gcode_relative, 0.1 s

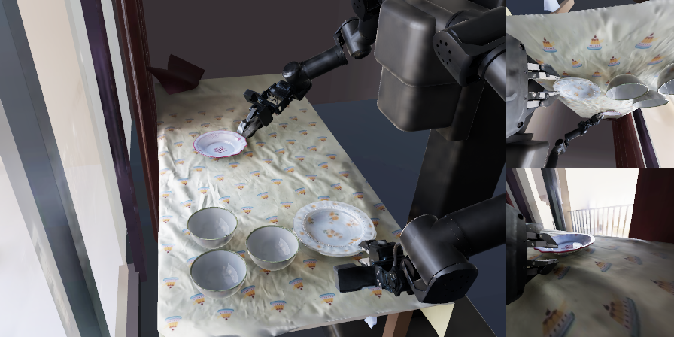R 369 -394 37, 76 44 -48, -41 -24 -88, 25. L 222 336 106, 0 -85 -52, 0 -52 85, 26. Camera 624 1003 826, -17 -82 -55, -98 20 0

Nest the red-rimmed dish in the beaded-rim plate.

T1 G91 G1 X5.1 Y3.3 Z-2.2 A0.3 B-0.2 C0.1 S20.9
T2 G91 G1 X0.0 Y0.0 Z0.0 A0.0 B0.0 C0.0 S27.6
